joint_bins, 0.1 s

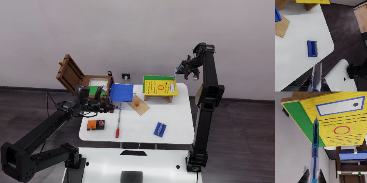R joints -6 135 138 -85 -38 100, 491 -248 242, 17 60 -78, -97 24 -3, 9. L joints -20 59 42 -25 43 -25, 227 95 266, 25 -83 -50, -36 -56 75, 10. Camera -185 -49 1007, 57 4 -82, 3 -100 -2

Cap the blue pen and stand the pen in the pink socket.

130 126 122 140 125 116 0 128 128 128 128 128 128 0
